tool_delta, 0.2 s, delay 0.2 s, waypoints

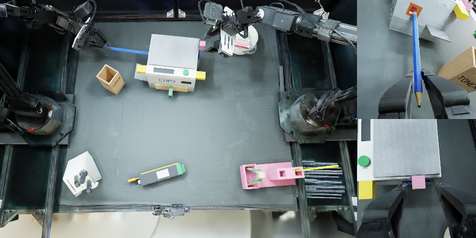R 90 745 452, -64 77 7, 12 1 99, 39. L -258 836 490, 85 42 -31, -10 -46 -88, 10. Camera 906, 0 97 25, 100 0 0

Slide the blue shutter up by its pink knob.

R503496507500500499501 L508503510500500500490
